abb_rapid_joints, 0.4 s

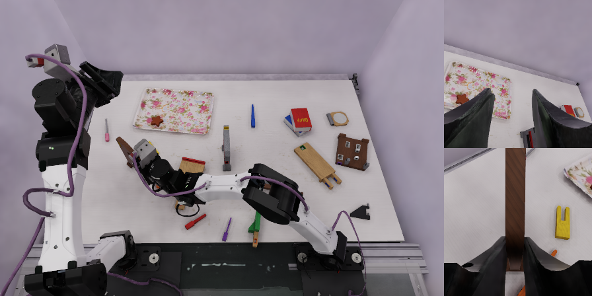R joints 70 134 94 26 20 6, 275 283 103, 64 73 -23, 75 -66 0, 14. L joints 8 60 74 -16 15 -30, 346 295 425, 99 -12 -3, -9 -85 52, 44. Camera -189 24 952, 53 -1 -85, 0 -100 0
T_ROB_R: MoveAbsJ [70.0,133.8,93.8,25.8,20.3,5.7], vmax, fine, tool0;
T_ROB_R: g_MoveTo 14.1;
T_ROB_L: MoveAbsJ [8.1,59.8,74.1,-16.1,15.1,-30.4], vmax, fine, tool0;
T_ROB_L: g_MoveTo 43.8;

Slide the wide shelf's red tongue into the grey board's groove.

T_ROB_R: MoveAbsJ [70.5,131.7,92.0,25.6,21.2,5.9], vmax, fine, tool0;
T_ROB_R: g_MoveTo 38.3;
T_ROB_L: g_MoveTo 52.3;
